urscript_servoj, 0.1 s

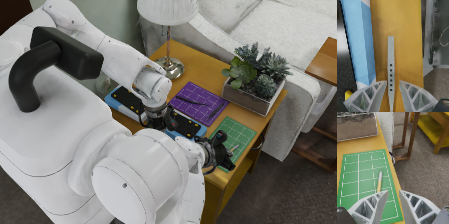R joints -97 -66 55 -109 46 23 -55, 432 -164 106, 75 -16 -64, -21 -98 0, 22. L joints 15 -61 29 -85 -37 45 -26, 403 93 32, 11 -2 -99, -99 3 -11, 17. Camera -199 -396 1089, 51 38 -77, 60 -80 0
servoj([-1.6891, -1.1457, 0.9520, -1.9052, 0.8029, 0.3930, -0.9528]) # right
rq_move(203) # right
servoj([0.2616, -1.0658, 0.5072, -1.4899, -0.6374, 0.7857, -0.4462]) # left
rq_move(214) # left

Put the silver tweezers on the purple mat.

servoj([-1.6909, -1.1472, 0.9531, -1.9093, 0.8034, 0.3967, -0.9600]) # right
rq_move(199) # right
servoj([0.2490, -1.0748, 0.5213, -1.4841, -0.6486, 0.7813, -0.4380]) # left
rq_move(217) # left
